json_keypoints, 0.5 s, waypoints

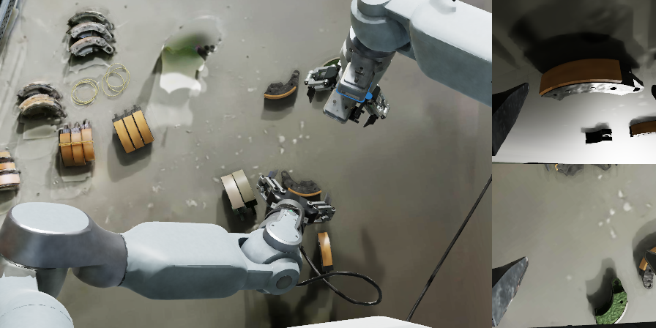R 412 -178 123, -22 13 -97, 53 85 0, 101. L 314 -111 11, 50 -31 -81, 53 85 1, 101. Camera 138 18 1331, 17 -2 -99, -13 -99 0
{"right": {"points": [437.7, -194.7, 238.7, 379.4, -229.7, 122.8, 444.1, -127.3, 122.6]}, "left": {"points": [254.4, -74.0, 108.0, 346.5, -59.6, 11.1, 282.2, -162.2, 10.4]}}

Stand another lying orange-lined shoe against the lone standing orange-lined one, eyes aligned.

{"right": {"points": [437.6, -194.8, 238.6, 379.4, -229.7, 122.6, 444.0, -127.3, 122.6]}, "left": {"points": [254.2, -73.7, 107.7, 337.3, -73.8, 10.7, 291.5, -147.8, 10.6]}}
